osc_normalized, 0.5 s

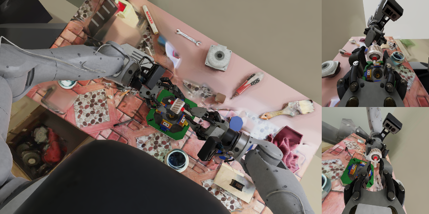R 342 0 169, -1 100 0, 86 1 50, 23. L 344 47 166, -1 -100 -1, -100 1 0, 45. Camera 198 8 1078, 13 8 -99, 54 -84 0

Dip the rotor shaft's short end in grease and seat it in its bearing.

[0.002, -0.299, 0.039, -0.005, 0.000, -0.002, 0.60, -0.022, 0.082, 0.000, 0.071, -0.005, -0.013, 1.00]
